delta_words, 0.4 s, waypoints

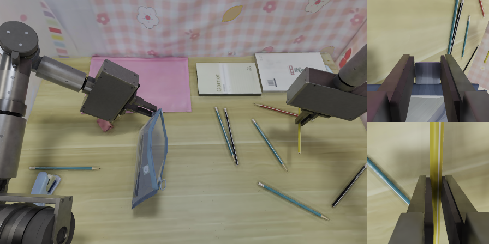R 324 498 290, -5 100 2, 96 6 -26, 6. L -79 501 319, 81 58 -4, 58 -80 17, 17. Camera 586, 2 87 49, 100 -2 0

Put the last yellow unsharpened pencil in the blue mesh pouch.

R left 152 up 42 near 6 tipaway 3 ccw 4 tipleft 9 close 6 L right 0 tipaway 0 close 17
